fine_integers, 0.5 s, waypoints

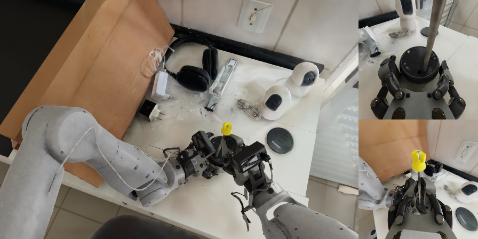R 452 -24 205, 60 79 -9, 80 -60 0, 5. L 480 -28 29, 74 -62 -25, -64 -77 0, 102. Camera 177 -13 904, 37 15 -92, 37 -93 0
45157,-2449,20470,-17506,-8696,-16074,518,47980,-2841,2895,20625,-7474,16042,10244

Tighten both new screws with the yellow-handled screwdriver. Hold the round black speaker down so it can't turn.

45019,-2328,20353,-19979,-5706,-18342,0,47996,-2836,2898,20621,-7486,16035,6140
